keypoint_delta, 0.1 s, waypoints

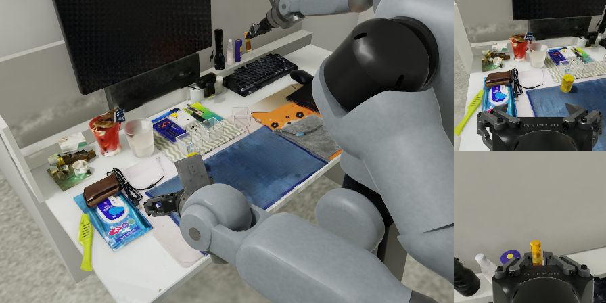R 91 602 1464, -48 64 60, 82 8 56, 19. L -117 561 532, -37 57 73, 88 -3 47, 102. Camera 750, 0 65 76, 100 0 0

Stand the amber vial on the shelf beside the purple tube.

R499514502518502512488499490
